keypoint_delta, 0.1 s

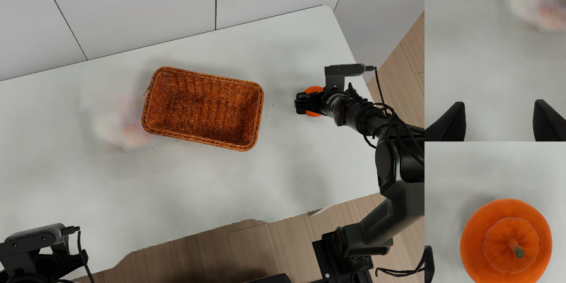R 285 932 445, -3 83 55, 100 0 6, 99. L -304 746 61, -11 71 69, 98 -5 21, 46. Camera 1013, 0 95 33, 100 0 0

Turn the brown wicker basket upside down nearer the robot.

R498483491494502495504506493 L497488541509505493517507501
